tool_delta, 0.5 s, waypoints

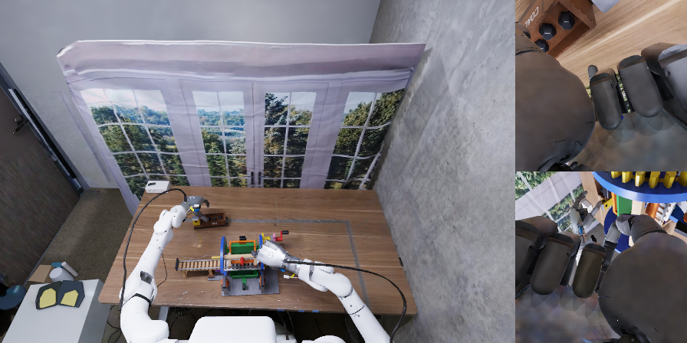R -3 1042 536, -17 78 61, 69 53 -49, 0, tips -62 -159 218, -63 -162 221, -35 -148 128, -15 -150 123, 1 -156 117. L -296 1196 858, 14 99 2, -11 0 99, 80, tips -69 125 221, -69 220 221, -27 155 120, -5 155 118, 13 161 109. Camera 1312, -1 71 70, 100 1 0

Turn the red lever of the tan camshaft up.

R429492509504510476500m500500500 L498500500500500500502t500501500i500499500m500500500l500500500
